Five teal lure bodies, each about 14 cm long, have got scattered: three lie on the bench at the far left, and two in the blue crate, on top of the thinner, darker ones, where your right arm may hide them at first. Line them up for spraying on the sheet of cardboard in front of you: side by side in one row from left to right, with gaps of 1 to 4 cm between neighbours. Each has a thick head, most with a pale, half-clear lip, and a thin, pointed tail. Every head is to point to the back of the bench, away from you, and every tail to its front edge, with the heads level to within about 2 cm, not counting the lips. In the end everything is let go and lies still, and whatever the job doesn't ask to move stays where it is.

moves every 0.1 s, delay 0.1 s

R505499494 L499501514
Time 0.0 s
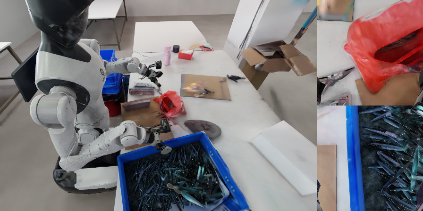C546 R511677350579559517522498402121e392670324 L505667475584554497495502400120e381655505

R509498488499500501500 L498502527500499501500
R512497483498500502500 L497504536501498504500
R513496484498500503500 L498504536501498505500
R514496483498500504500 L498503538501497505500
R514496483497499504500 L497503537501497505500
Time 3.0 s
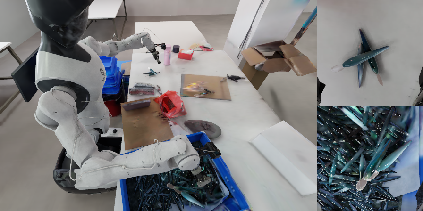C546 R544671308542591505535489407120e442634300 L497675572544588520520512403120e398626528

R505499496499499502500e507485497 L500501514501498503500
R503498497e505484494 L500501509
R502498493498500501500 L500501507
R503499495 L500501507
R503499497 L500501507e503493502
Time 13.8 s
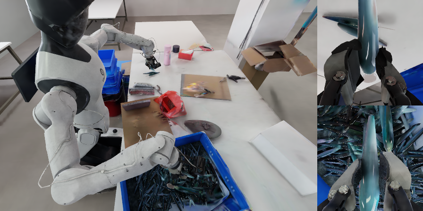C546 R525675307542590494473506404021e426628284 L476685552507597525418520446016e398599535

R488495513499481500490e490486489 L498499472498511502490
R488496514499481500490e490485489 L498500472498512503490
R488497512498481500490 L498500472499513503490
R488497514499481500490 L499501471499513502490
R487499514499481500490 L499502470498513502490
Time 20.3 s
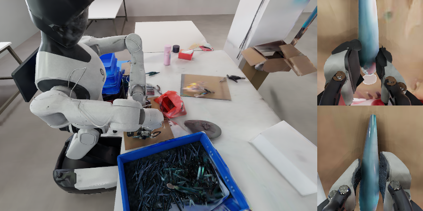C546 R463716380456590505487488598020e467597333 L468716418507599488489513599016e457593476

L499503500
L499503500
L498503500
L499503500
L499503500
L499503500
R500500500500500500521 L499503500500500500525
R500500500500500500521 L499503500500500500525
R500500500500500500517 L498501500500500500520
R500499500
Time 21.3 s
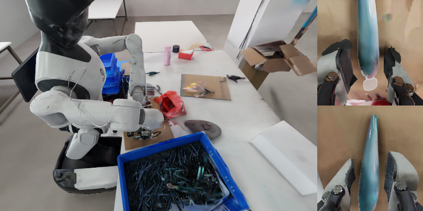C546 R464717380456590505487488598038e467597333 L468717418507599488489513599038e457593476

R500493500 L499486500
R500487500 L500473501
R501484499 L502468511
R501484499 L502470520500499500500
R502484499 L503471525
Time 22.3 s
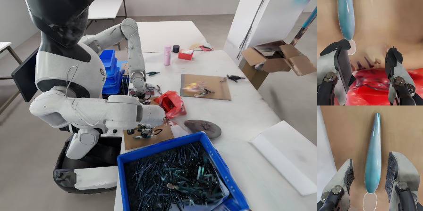C546 R466706377456590505486488598039e465589330 L469697431507599488481513597040e450577490

R508486489500501499500 L501487519500490501500
R511480484 L500487524501483502500e487487515
R515477481499502498500 L503487527501480501500e486487516
R515477481499502497500 L503489524500481501500
R515478480499502497500 L502492524500481501500
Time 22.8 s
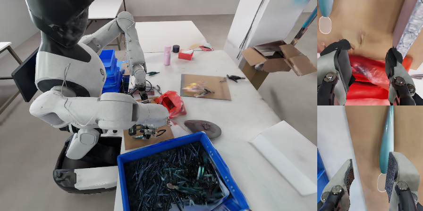C546 R471697370458591505487489599039e463582325 L469690443507599491456511589040e443571499

R516478479498503497500 L502493525501481501500
R514482481498503497500 L501494526500481501500
R513485483499503496500 L502495526500481501500
R511488484499503497500e492493486 L502497526500480501500e488494511
R511490485499503497500 L502498525500480501500e488495510
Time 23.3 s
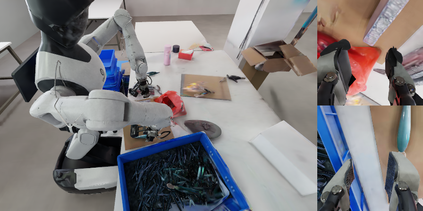C546 R479688360464593504491493599039e458575319 L470687455507600493428510568040e436569508

R511491486499503497500 L502499527501481501500
R512492485499503496500 L502500526501481500500
R512493484499503496500 L503500526500480500500
R512494484499503497500 L502501526500480500500
R512495485499502497500 L503502527500480500500
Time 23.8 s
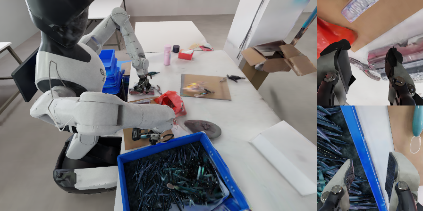C546 R485684353470595503495495600039e455572314 L470687468508600497408508539040e430568514

R512496484499503496500 L502502526500480500500
R512497484499503496500 L503502526501480500500
R512498483499503497500 L502503526501481500500
R513499484499503497500 L502503526500481499500e485510515
R513500484499503497500 L502503526500480499500e484511516
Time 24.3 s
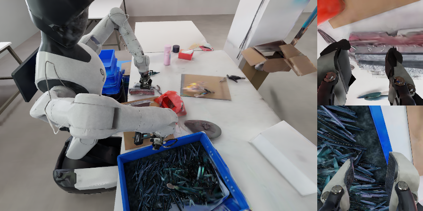C546 R491683345476597502499497600039e453571311 L471688481508600501400508504040e425570519

R512501484499503496500 L502503525500480499500
R512501483499503496500 L502503525500480499500
R512502484499503497500 L501504526500480500500
R513502484499503496500 L502503526500480499500
R512504484499503496500 L502503526501480499500
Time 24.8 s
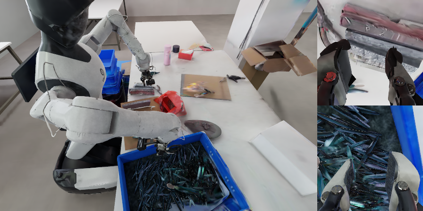C546 R497683337482598501504499600039e452572309 L472689494509600504406510469040e418574525

R511505484500503497500 L501503526500480499500
R511505484500503497500 L502503526500481499500e487511510
R511506483499503497500 L501503527501480499500e487512510
R511506484499503497500 L502504525500480498500
R511506484499503497500 L502504525500480498500
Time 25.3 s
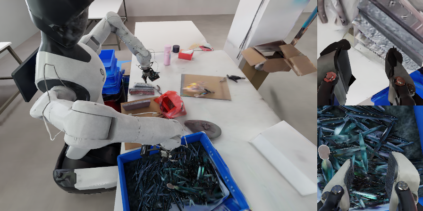C546 R504685329488599501508500600039e452574307 L473691507509599508423512437040e413578528

R510506484499503497500 L501503526500480498500
R510507484500503497500 L501503526500481498500
R511507484500503497500 L501504526500481498500
R511508483499503497500 L500504526500480498500
R511508484499503496500 L500504526500480498500
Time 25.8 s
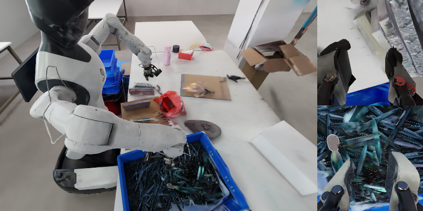C546 R510688321494600500513501599039e452577305 L474692520510599511450515415040e409581531

R510508484500503497500e499510492 L501505526500480498500
R509508484500503497500 L501505525501480498500
R510508486500503497500 L501505525501481498500e495511503
R511508487500503497500 L501506525500481497500e495511503
R511508486500503496500 L501507525499480497500
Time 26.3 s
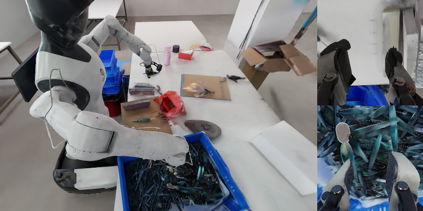C546 R515691314500600499517501599039e452581303 L475694531509598515480517403040e407584532

R510509486500503496500 L501507526500480497500
R510509486500503497500 L501507526501481497500
R511510486500503497500 L501507525501481497500
R511510486500503497500 L501508525500481497500
R509510487 L502509526500481497500
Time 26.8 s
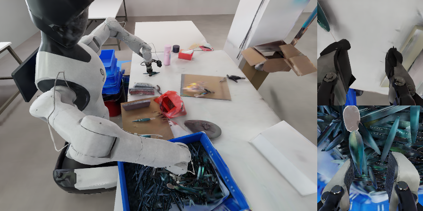C546 R521696306507600498521500598039e453586302 L475698545509598518520516403040e408588532

R508509488501502498500 L501510527501481497500
R508508490 L501511528501484497500e505512499
R507507492 L501512527501487498500e505513499
R504505495 L500509519500491498500
R503505497 L500508515500495499500
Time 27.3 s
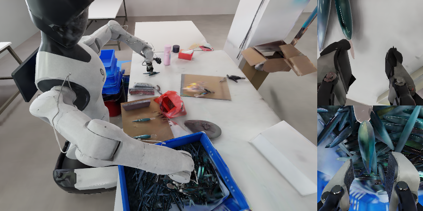C546 R526699300509600498523499597039e454591303 L476703559508597521548515414040e410593532

R503505497 L501508514
R503504497 L501508513501498500500
R502503498 L501506509
R502503499 L501505506
R502503499 L501504506
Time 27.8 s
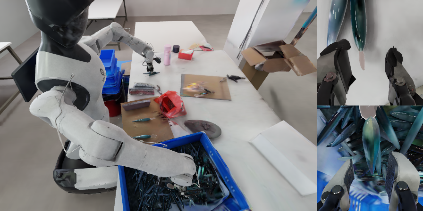C546 R527701298509600498523500597039e455593304 L476706565508597522552515416040e413595531

R502502499 L501504505
R502502500 L501503505
R501503500 L501503504
R501503500 L501504505
L501503503
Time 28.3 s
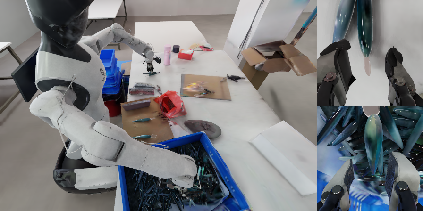C546 R528702297509600498523500597039e456595304 L476708568508597522552515416040e415596530

hold
hold
L501501498
L501501498
hold
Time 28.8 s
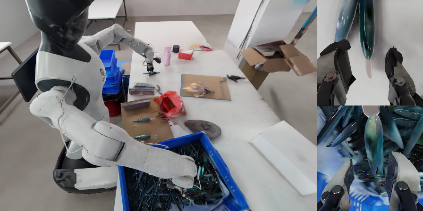C546 R528702297509600499524499597039e456596305 L476708569508597523552515416040e415597530

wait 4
R501502500 L501502500
R501505501 L501505500
R501507501 L500506502
R501507501 L500506502
R502506500 L500506502
R502506500 L500506502
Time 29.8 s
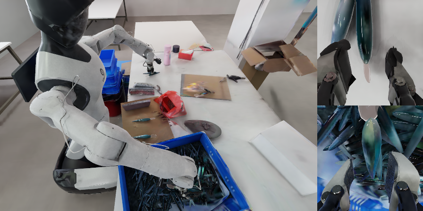C546 R528705298509600499524499597039e457598306 L477711569508597522552515416040e417599529

R501504500 L500504502
R501504500 L500503502
R502505500499499500500 L500504502
R501506500 L500505502
R501506500 L500506502
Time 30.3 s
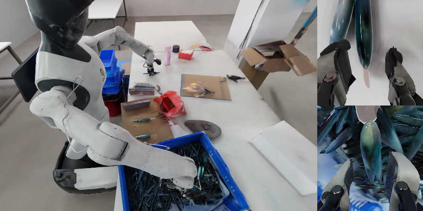C546 R529707298509600499523499597039e458600307 L477713569508597522552515416040e418600528

R501506499 L500506502
R501506499 L500505502
R501506499 L500505502
R501506499 L500506502
R501505500 L500505502
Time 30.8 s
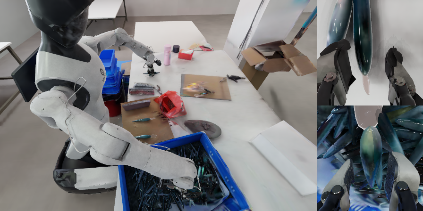C546 R529710298508600498523500597039e458603308 L477716569508597522552515416040e420603527

R501505500 L500504502
R501506500 L500504502
R501505499 L500503502
R501503499 L500503502
L500503502
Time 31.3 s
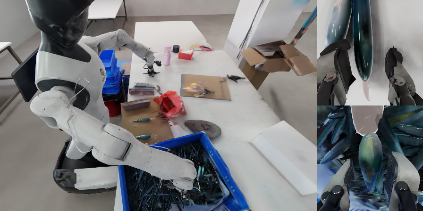C546 R529713298508600498523500597039e459605309 L478718570508597522552515416040e421604526

L500500500
L500500500
hold
hold
hold
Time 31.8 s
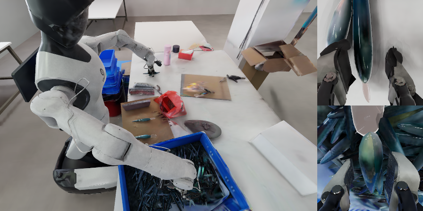C546 R530713298509600498523500597039e459605309 L478718570508597522552515416040e422605526

hold
R500500501500500500460 L499501500500500500460
R501500501500500500460 L499501500500500500460
R501500501500500500474 L500501501500500500473
R500501501500500500478 L500500501500500500479
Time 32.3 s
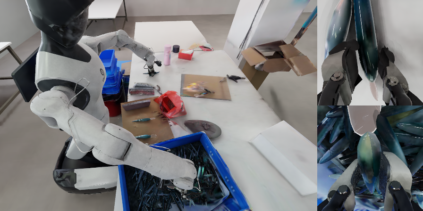C546 R530713298509600498523500597022e459605309 L478718570508597522552515416022e422605526

R499500500500500500478 L499500500500500500479
R499500500500500500478 L499500499500500500479
R499492500 L499492500
R499484499 L499484500
R498472501 L500471498
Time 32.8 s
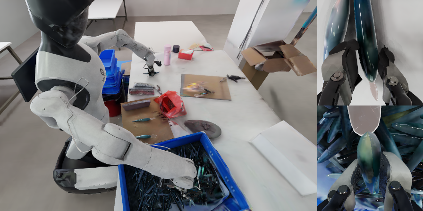C546 R530711299509600499522499597022e459603309 L478717570508597522551515416022e420603527

R495464504 L501463493
R492460513 L502460482
R487459520 L501460474
R485463525 L500463469
R486466524 L501466470e472492509
